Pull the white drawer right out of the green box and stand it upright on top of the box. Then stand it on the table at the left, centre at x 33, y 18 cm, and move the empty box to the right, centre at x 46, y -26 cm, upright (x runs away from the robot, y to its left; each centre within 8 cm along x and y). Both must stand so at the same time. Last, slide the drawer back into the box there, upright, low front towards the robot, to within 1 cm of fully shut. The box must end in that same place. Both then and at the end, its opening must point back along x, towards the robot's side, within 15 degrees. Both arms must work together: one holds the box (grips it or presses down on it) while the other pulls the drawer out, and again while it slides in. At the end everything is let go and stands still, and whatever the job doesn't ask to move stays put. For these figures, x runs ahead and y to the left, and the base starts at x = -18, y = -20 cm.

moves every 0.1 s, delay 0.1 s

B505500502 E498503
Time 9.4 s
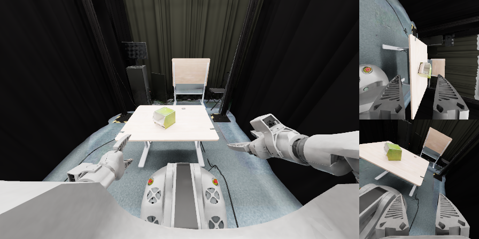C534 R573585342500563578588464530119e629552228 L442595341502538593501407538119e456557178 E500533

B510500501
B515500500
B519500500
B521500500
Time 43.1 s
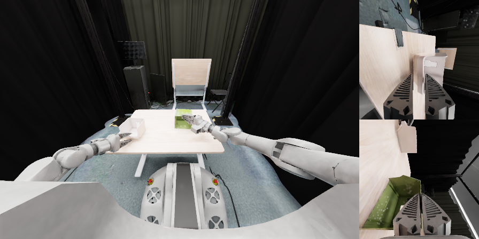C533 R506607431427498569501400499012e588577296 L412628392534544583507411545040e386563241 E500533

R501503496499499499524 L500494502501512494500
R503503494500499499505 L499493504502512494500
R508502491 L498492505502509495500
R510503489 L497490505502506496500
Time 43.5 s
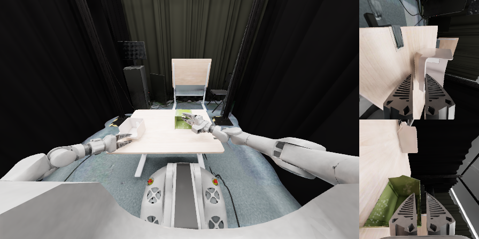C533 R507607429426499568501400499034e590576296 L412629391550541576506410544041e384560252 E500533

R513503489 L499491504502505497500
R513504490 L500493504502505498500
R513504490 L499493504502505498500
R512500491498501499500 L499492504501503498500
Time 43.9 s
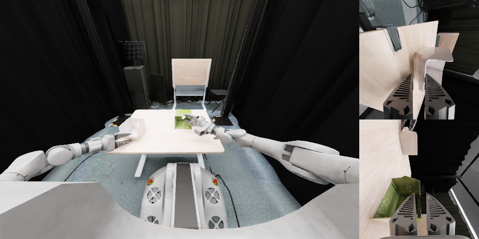C533 R511607425426499567500400499034e596576292 L412628391557538573506410543041e384558260 E500533

R512497492498501498500 L499492504
R510493493497500497500 L501495502
R508491495495500496500 L501497500
R506488497495501495500 L501497500
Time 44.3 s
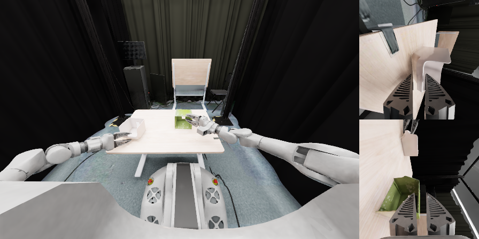C533 R514605422426505567496400503034e602574288 L412627392557538573506410542041e384558263 E500533

R506487497496501495500 L501498500
R506487496496500495500
R504489500495500494500
R502487505494500493500
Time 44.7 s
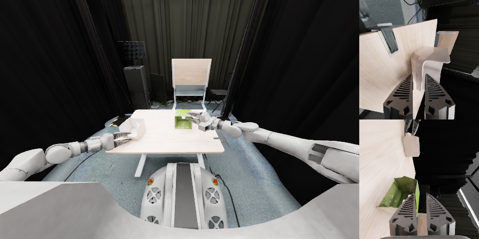C533 R515601421427515567489401510034e608569288 L412627392558538573506409542041e384558263 E500533

R498490510495500494500
R496493514495500494500
R494497515495500494500e494489518
R494497514495500495500
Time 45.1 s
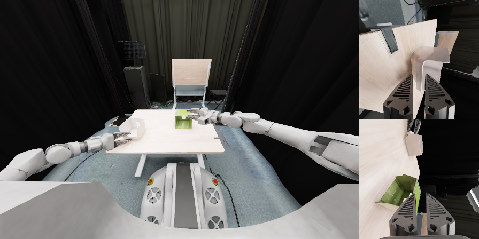C533 R514599425429528565479404518034e608565292 L412627392558537573506409542041e384558263 E500533

R495495515496501495500
R494497513496501495500
R494499511496500496500
R495499510496500497500
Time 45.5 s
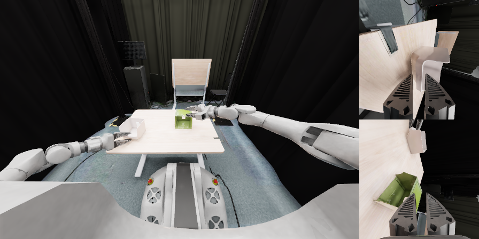C533 R513599430432536564473407524034e605562298 L412627392558537573506409542041e384557263 E500533

R495499508497500497500 Le498495501
R495499507497499497500 Le498494501
R496500506497499497500 L496500502
R495499505497500498500
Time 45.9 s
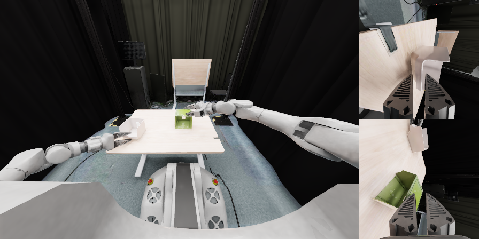C533 R512598433433542562469409528034e602561302 L412626392558537573506409542041e384557264 E500533

R496500502
R498502503499500499500
R499505503
R498505502498500498500
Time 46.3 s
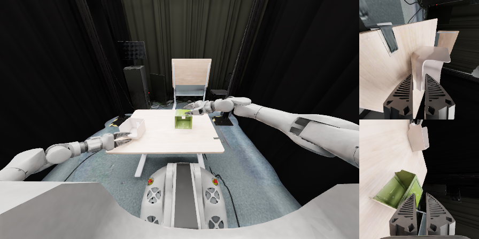C533 R511598435434543561468410529034e600560305 L412627392558538572506410542041e384556264 E500533

R498505501
R498503502
R499504502499500499500
R499504500
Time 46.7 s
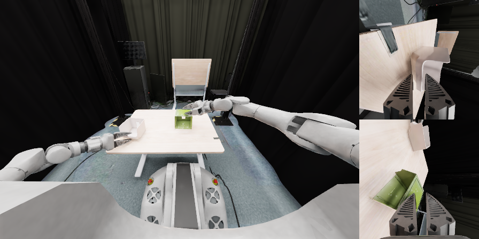C533 R510600436435546561467411531034e598559306 L412627392558537573506409542041e384556264 E500533

R499504499
R499506499
R499506499
R499506499
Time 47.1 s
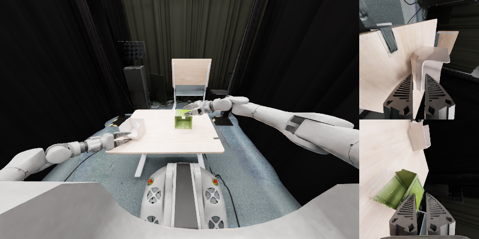C533 R510600436435546561467411531034e598559306 L412627392558537573506409542041e384556264 E500533

R500506498
R500506498
R500507498
R500507498
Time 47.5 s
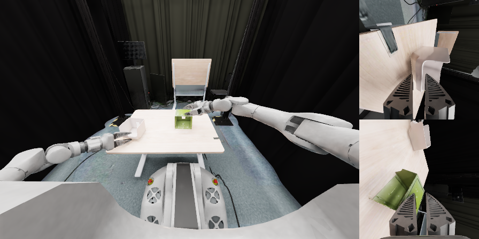C533 R510601436435546561467411531034e597559306 L412627392558537573506409542041e384556264 E500533

R500508498
R500507498
R500506498
R500505498
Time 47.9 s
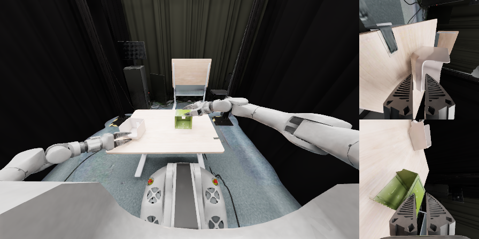C533 R510602436435546561467411531034e597560306 L412627392558537573506409542041e384556264 E500533

R500505498
R500505498
R500505498
R500504499
R500504499
R500504498
R501504498
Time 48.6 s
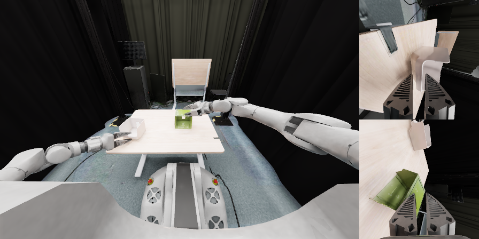C533 R510602436435545561467411531034e597560306 L412627393558537573506409542041e384556264 E500533

R501504498
R501504498
R501504499
R501504499
R501504499 L500500500500500500460
R501504499 L501500500500500500460
R501504499 L501500500500500500478
R501504499 L501500500500500500479
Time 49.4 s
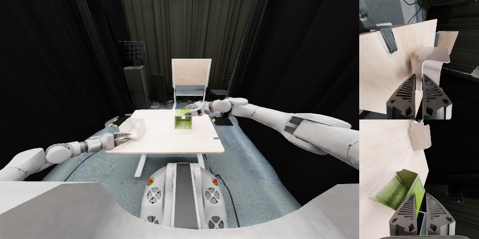C533 R510602436435545561467411531034e597560306 L412626393558537573506409542021e384556263 E500533

R501504499 L506497499500500500479
R501504499 L510493498
R501504499 L512494496
R501504499 L513499495
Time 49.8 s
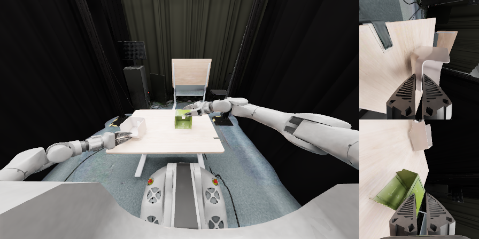C533 R510602436435545561467411531034e597560306 L415624393558537573505409541021e383556261 E500533

R501504499 L514501495
R501504499 L515501496500499500490
R501504499 L515501496
R501504499 L515503495
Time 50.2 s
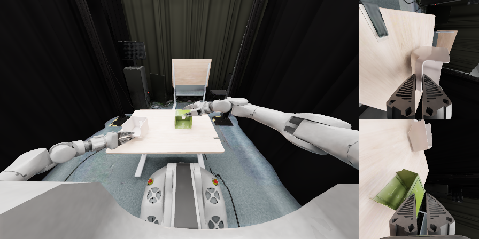C533 R510602436435545561467411531034e597560306 L420623392557537574505409541021e383557256 E500533

R501504499 L515502496
R501504499 L515501496500499500490
R501504499 L515501496
R501504499 L516503495
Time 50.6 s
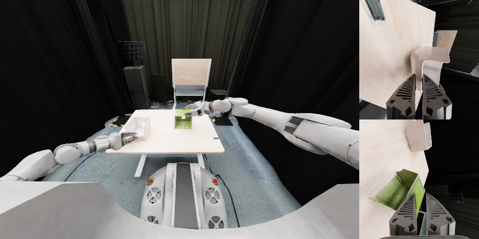C533 R510602436435545561467411531034e597560306 L426623390556537574505409541021e383558252 E500533

R501504499 L516502496499499500490
R501504499 L515501497
R501504499 L514501496
R501504499 L514500497500499500490
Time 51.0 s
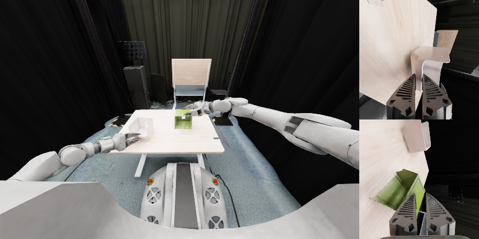C533 R510602436435545561467411531034e597560306 L432623389556537574505409542021e384560249 E500533

R501504499 L514501497
R501504499 L515502496
R501504499 L514502496500499500490
R501504499 L514501497
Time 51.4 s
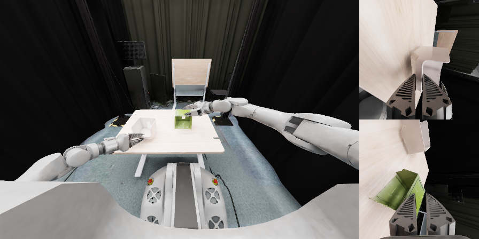C533 R510602436435545561467411531034e597560306 L437623388555537575504409542021e385561246 E500533

R501504499 L514502496
R501504499 L514502496
R501504499 L514502496500499501490
R501504499 L515503496
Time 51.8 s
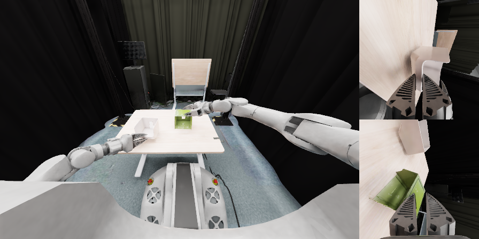C533 R510602436435545561467411531034e597560306 L443623387554536576503409541021e386563244 E500533

R501504499 L516503496
R501504499 L515503496499499500490
R501504499 L515502496
R501504499 L516502496
